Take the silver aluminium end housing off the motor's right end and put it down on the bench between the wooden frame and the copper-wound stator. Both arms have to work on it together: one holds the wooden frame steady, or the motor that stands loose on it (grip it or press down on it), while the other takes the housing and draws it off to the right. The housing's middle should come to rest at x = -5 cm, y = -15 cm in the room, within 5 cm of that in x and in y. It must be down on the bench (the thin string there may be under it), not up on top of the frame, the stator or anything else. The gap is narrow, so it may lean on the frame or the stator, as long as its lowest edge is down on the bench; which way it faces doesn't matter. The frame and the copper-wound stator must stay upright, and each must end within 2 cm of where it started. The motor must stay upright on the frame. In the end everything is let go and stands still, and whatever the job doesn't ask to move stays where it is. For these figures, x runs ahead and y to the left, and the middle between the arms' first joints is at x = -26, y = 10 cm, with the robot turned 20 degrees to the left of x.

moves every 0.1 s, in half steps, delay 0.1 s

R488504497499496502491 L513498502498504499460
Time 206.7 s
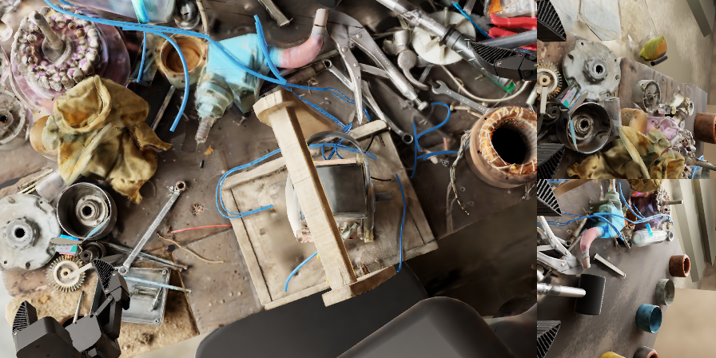C581 R568692336426555538546500589105e619672229 L427729251458559569585500552105e500678139

R476506495501492503491 L525498503498508499460
R453522473502478505493 L561494507496522500460e464480460
R439536452500468509500e528476493 L590494511491532500460e448474450
R448556424497462510500e536464480 L616494514489540499460
R465570403498458508500 L630496516488544497460
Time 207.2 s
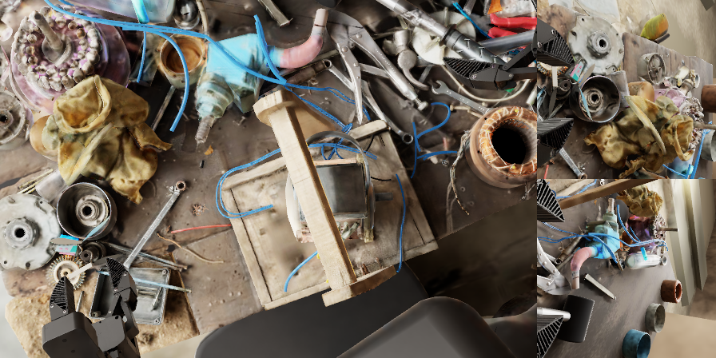C581 R558696329417550525530500596096e621670229 L440728253470562572593502537053e493675133

R479576392497458510500 L633500518487546498460
R488574392497458512500e528470493 L633500520489546499468
R494574393497460512500e535470510 L632506522489546499481
R501578389497458510500 L629514523487546498495
R496574398497462510500 L619522525490544497500
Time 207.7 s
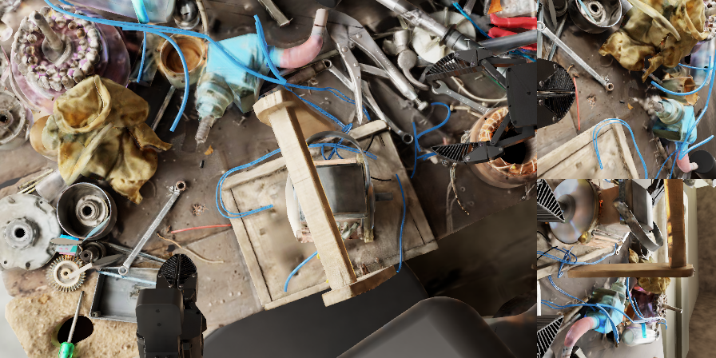C581 R553713302410542491490500600096e627664227 L473730257500571570600503497000e479674133

R491568413498470508500e506506525 L608526526492540498500
R482556436498484504500e508498515 L582536518491532500500
R479550447497494501500 L565536516493528501500
R480532468 L538528509495518502500
R482518487e506496510 L519518507497510501500
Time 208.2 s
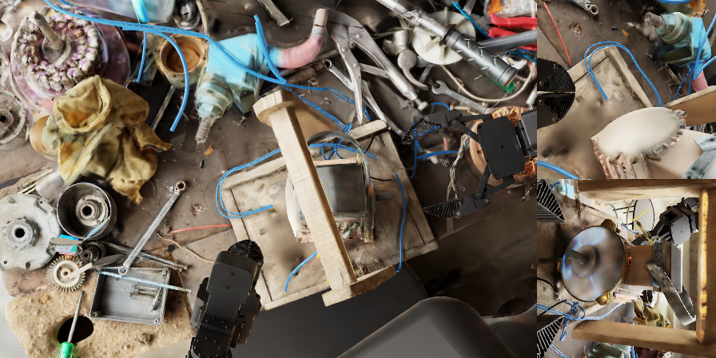C581 R550728285411538475473500596096e627665230 L496737262521576562595500468000e469680145

R489506499e514492513 L507508503
R501504494 L504502502
R502502496
hold
hold
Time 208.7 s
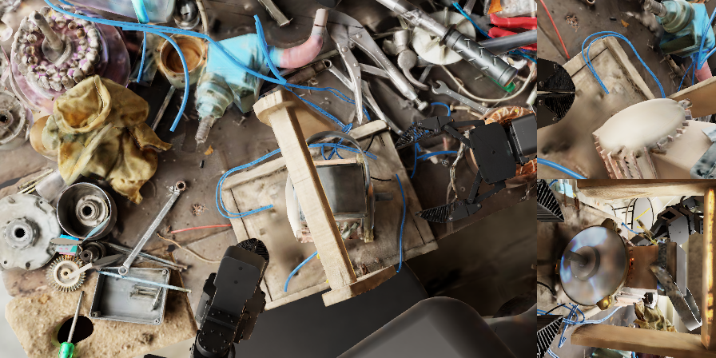C581 R549729284411538475473500596096e627665231 L497739262522577560594500465000e467680147

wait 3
R487504500 L500504500
R474508499 L500510500
R457508497 L500516500
R449508495e499506515 L501520498
R449504495e503502517 L499518497
R457502492 L499516497
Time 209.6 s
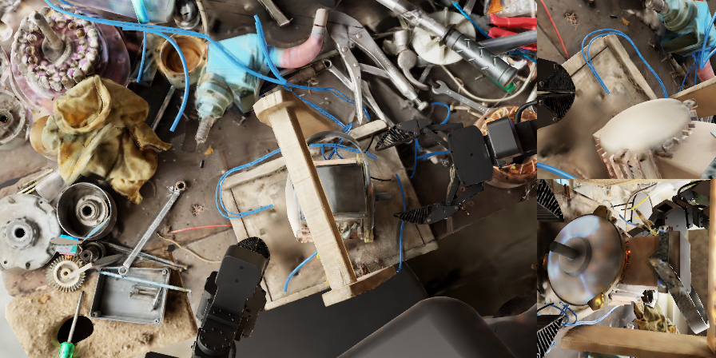C581 R541731283411538476474500596096e626667232 L497741263522576561594500465000e468680147

R469498496 L499514497
R480498499 L500512496
R491500500500498500460 L500510496
R496498500500500500460e509494513 L501510494
R497498501500500500460e512492512 L499510493
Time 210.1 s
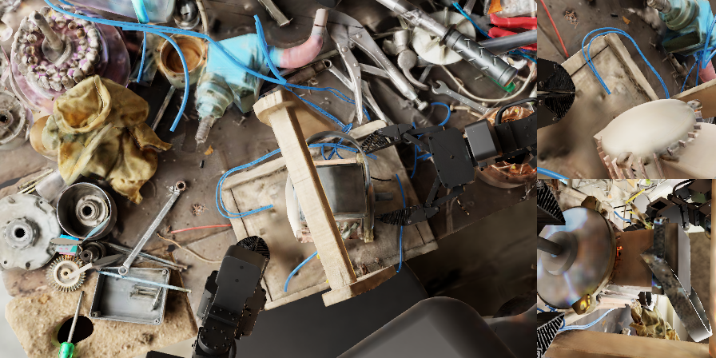C581 R535732283411538475473500596088e626668234 L497743263523576561594501465000e468680147

R499500497500498500460 L499510493
R499498497500498500460 L499510493
R499498497500500500460 L499510493
L499510493
L499510493
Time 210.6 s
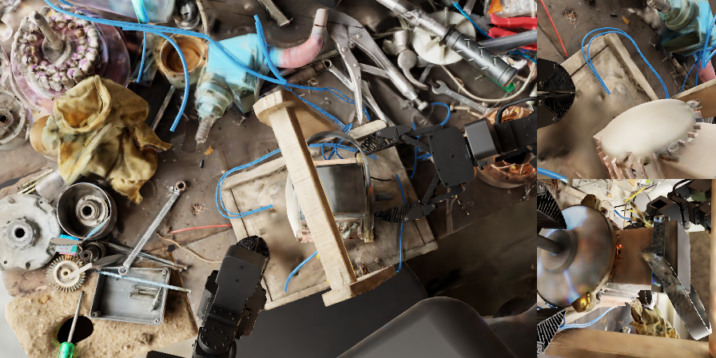C581 R535732283411538475473500596085e628666235 L497743263523576561594501465000e468680147

L499510493
L499510493
R503498499 L499510493
R509498500 L499510493
R521498499 L499510493
R530498501 L499510493
R540498504 L499510493
R542498509 L500510491
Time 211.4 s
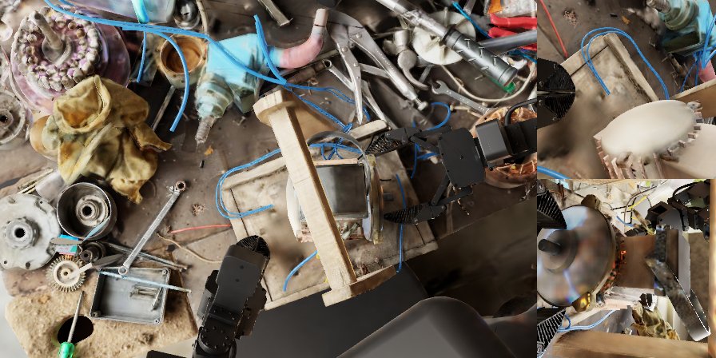C581 R539731282411537474472500596085e629665235 L497743263523576561594501465000e468680147

R547496509 L500510491
R547492509 L499510493
R547490509502498492490 L499510493
R547488509505496485490 L500510491
R548486510509494469490 L500510491
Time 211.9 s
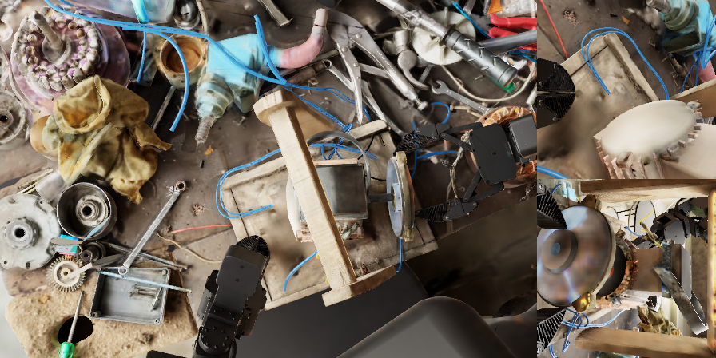C581 R551730283413541473471501596085e633660235 L497743263523576561594501465000e468680147

R551488509511492454490 L499510493
R552492507515488447490 L499510493
R550502507515488443490 L500510491
R541514507515488443490 L500510491
R531522504515486443490 L499510493
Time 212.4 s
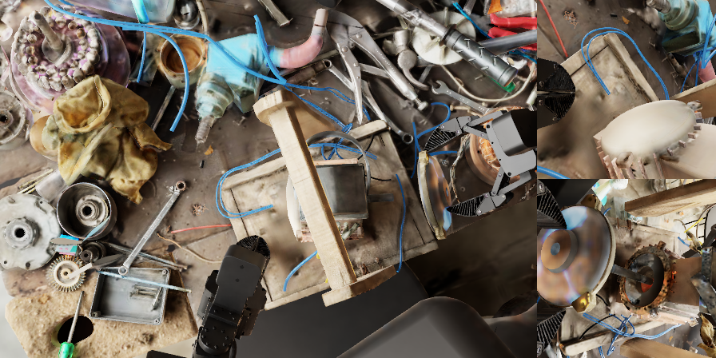C581 R565731285443578474465506594085e642646237 L497743263523576561594501465000e468680147

R518532500514486444490 L499510493
R506536496513486446490 L500510491
R497534496510486452490 L500510491
R494534495508486457490 L499510493
R491530496507490468490 L500510491
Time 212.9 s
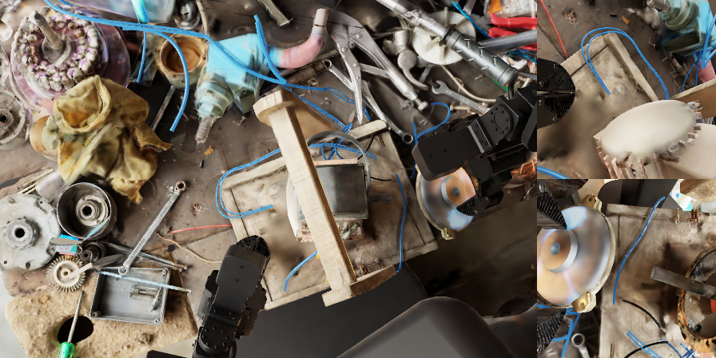C581 R571741286492598481462515591085e643646258 L497743263523576561594501465000e468680147

R490526497504492478490 L500510491
R493518501503496490490 L499510493
R494512504 L499510493
R500506504 L500510491
R500504504 L498510490
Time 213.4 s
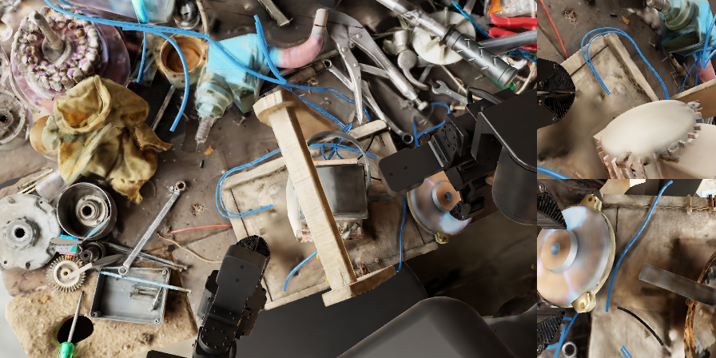C581 R570746285506598483460518590085e636652273 L497743263523576561594501465000e468680147

R500502504 L500510491
R500502504 L500510491
R500502504 L500510491
R500502504 L500510491
R500502504 L500510491
R500502504 L500510491
R500500504500500500516 L500510491
R500500504500500500516 L500510491
R499492506501500498514 L498502490
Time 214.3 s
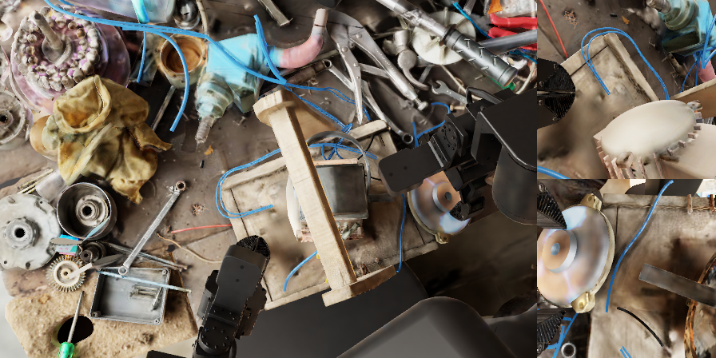C581 R570746285506598483460518590089e636652273 L497743263523576561594501465000e468680147

R498484508503500499507 L498492490
R497464516 L493470488
R501448521 L488450488
R503438535 L479448483
R509436542 L474452476
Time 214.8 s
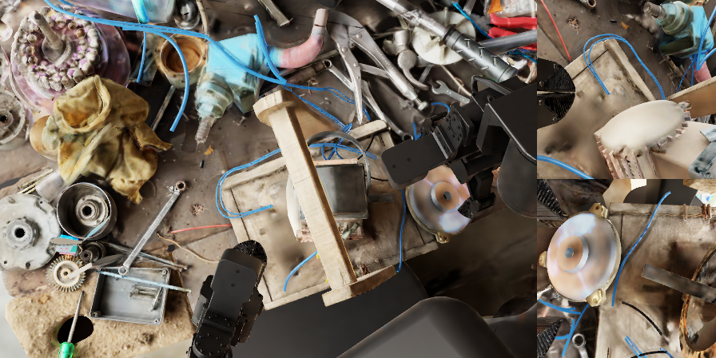C581 R571738287506598483460518590100e637649276 L496736261522577560594500465000e467679146

R509452540 L475468479
R508468533 L483482485
R505486518 L492494489
R502494510 L496498494
R500498504
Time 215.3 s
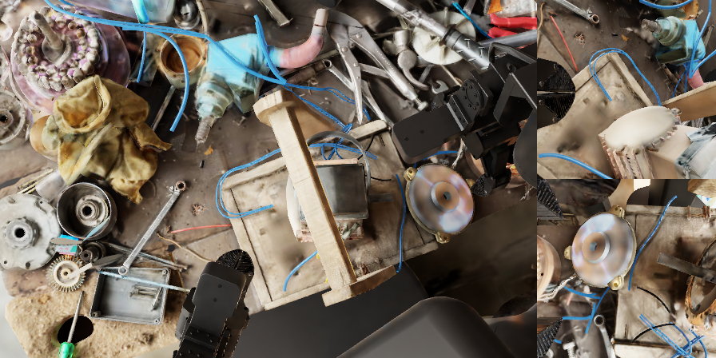C581 R572729293506598483460518590100e639643277 L492730257522576561594501465000e464677142

R500498504
R500500504
R500500504
R500500504
R500500504
R500500504
R498500504
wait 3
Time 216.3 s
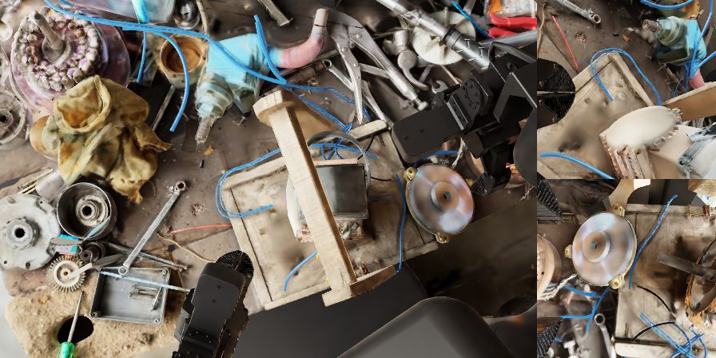C581 R572729294506598484460517590100e639643277 L492730257522577560594500465000e464676142

hold
hold
hold
hold
hold
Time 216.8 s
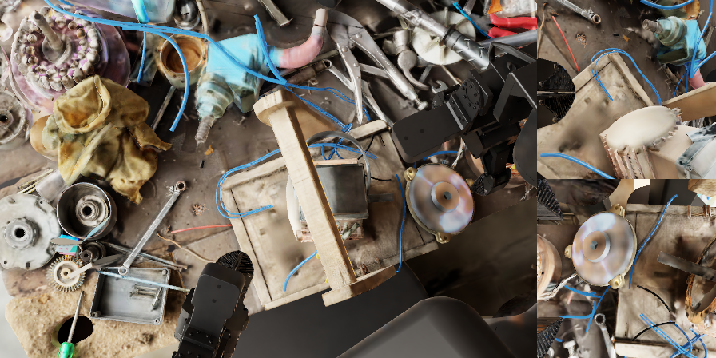C581 R572729294506598484460517590100e639643278 L492730257522577560594500465000e464676142

hold
hold
hold
hold
hold
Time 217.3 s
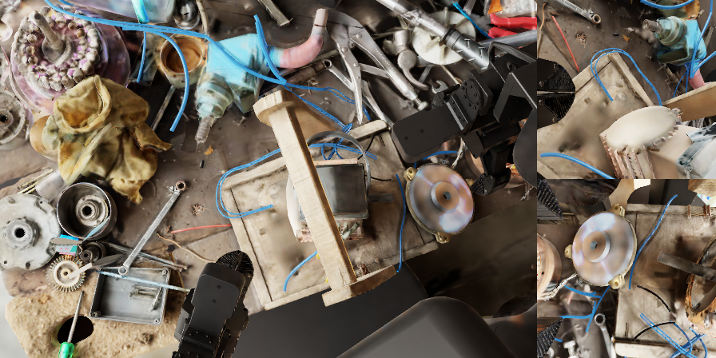C581 R572729294506598484460517590100e639643278 L492730257522577560594500465000e464676142

hold
hold
hold
hold
hold
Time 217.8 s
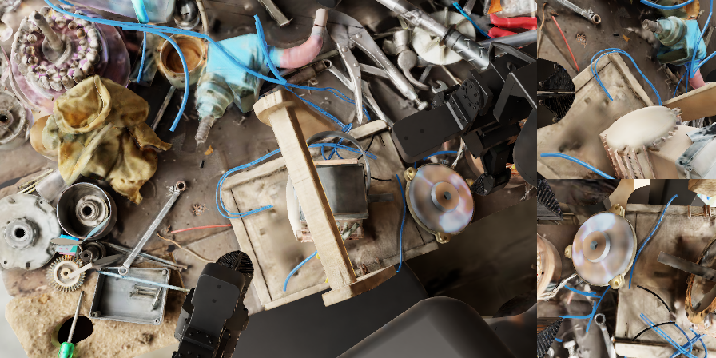C581 R572729294506598484460517590100e639643278 L492730257522577560594500465000e464676142

done
